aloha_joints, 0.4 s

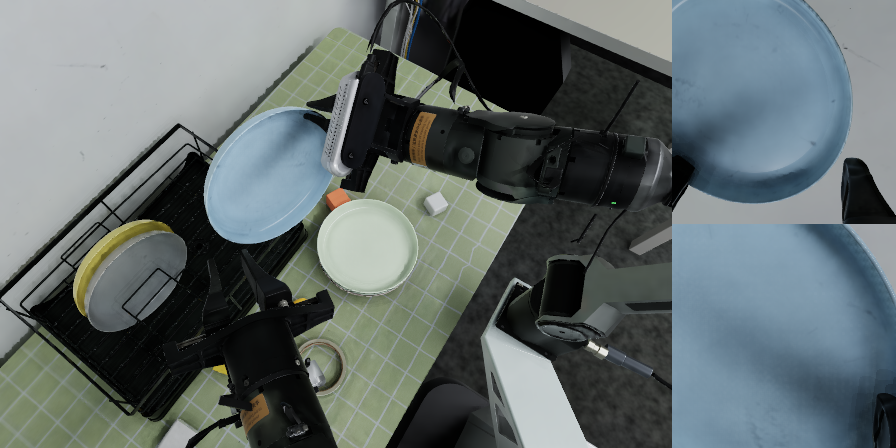R joints 14 63 -45 -55 15 22, 362 -266 383, 91 1 -40, 25 -80 54, 4. L joints -60 92 -65 -82 -29 -98, 327 -71 378, 82 -50 -27, 56 81 21, 23. Camera 179 -13 773, 21 -35 -91, -84 -55 2
[-1.056, 1.606, -1.140, -1.437, -0.499, -1.710, 0.23, 0.236, 1.099, -0.780, -0.965, 0.254, 0.381, 0.04]

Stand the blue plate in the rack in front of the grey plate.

[-1.056, 1.606, -1.140, -1.433, -0.499, -1.711, 0.23, 0.230, 1.091, -0.787, -0.972, 0.234, 0.388, 0.00]
